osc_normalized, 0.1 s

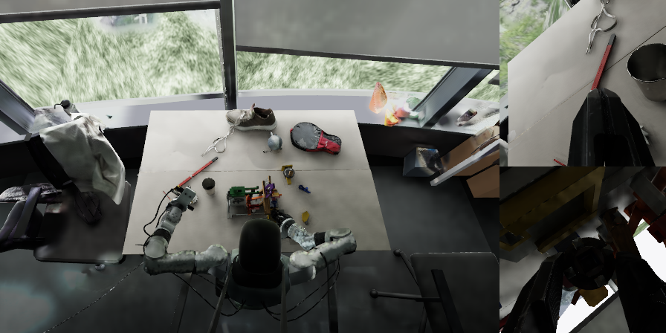R 258 -76 55, 65 51 -57, -10 80 60, 37. L 300 299 158, 90 -12 -42, -34 -80 -49, 0. Camera -92 37 1154, 46 1 -89, 7 -100 2

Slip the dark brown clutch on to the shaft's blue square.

[0.020, 0.002, 0.000, 0.000, 0.000, 0.000, 1.00, 0.000, 0.000, 0.000, 0.000, 0.000, 0.000, 1.00]
